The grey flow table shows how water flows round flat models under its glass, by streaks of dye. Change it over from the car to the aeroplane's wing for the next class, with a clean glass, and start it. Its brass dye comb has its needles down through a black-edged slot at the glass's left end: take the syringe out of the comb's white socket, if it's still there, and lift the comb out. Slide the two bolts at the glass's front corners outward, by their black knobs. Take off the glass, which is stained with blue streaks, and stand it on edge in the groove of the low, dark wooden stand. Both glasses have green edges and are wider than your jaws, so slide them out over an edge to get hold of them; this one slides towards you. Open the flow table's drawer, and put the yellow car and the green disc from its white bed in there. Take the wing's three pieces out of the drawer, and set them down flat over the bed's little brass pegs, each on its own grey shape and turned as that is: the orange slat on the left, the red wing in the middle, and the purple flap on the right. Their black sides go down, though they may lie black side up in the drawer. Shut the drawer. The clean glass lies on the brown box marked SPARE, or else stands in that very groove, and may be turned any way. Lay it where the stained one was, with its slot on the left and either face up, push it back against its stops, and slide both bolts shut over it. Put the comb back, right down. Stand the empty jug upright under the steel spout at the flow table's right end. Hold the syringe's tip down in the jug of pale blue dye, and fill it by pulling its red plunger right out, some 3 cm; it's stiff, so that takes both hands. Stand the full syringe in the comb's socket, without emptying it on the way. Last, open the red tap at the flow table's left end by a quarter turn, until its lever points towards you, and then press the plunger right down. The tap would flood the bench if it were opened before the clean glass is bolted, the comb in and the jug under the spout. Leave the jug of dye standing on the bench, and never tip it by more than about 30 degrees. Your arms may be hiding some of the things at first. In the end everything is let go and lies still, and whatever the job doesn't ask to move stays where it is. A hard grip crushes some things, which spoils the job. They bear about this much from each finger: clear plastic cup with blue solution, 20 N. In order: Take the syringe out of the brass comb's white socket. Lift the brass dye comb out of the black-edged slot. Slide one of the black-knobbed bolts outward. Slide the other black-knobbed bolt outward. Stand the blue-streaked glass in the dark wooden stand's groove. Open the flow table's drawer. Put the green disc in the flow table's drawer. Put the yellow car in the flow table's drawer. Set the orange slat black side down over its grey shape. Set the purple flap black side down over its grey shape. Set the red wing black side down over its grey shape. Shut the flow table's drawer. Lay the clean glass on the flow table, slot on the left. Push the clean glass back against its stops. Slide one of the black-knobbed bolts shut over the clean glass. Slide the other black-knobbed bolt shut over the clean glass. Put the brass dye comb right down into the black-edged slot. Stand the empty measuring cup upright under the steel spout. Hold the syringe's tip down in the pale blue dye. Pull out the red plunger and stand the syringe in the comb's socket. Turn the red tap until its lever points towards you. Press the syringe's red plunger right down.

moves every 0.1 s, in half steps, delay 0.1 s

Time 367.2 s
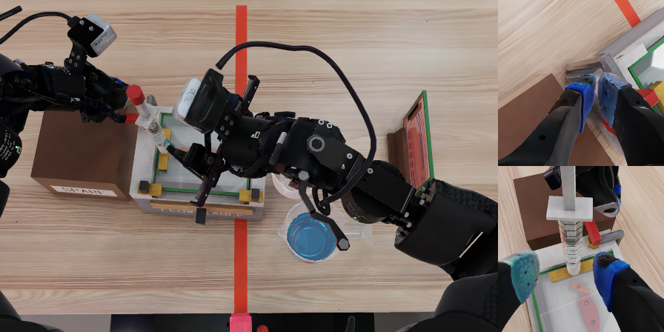C573 R477665309421552534539500592036e566643265 L462688330558576528572468439004e427640262

L493504476
L487500475
L486504469
L486508467
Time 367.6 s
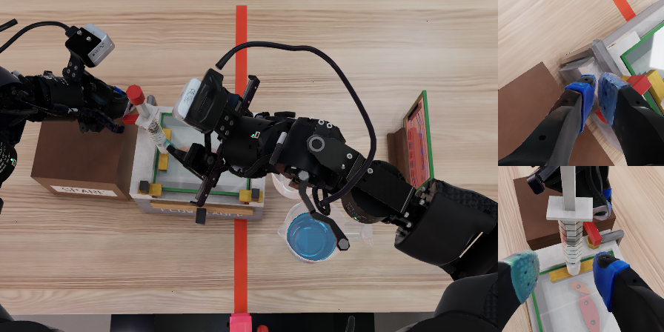C573 R477665309422552534539500592036e566643265 L462687327559575529571467438004e425640259

L490508464
L494508464
L497506474
L501504480
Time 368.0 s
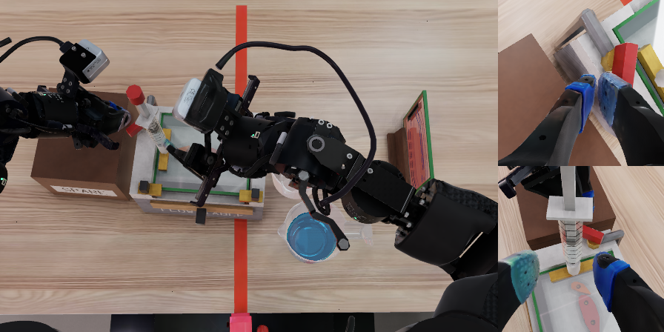C573 R477665309422552534539500592036e566643265 L460688322558576528572468438004e422640255

L505500484
L509500484
L507500488
L510500490
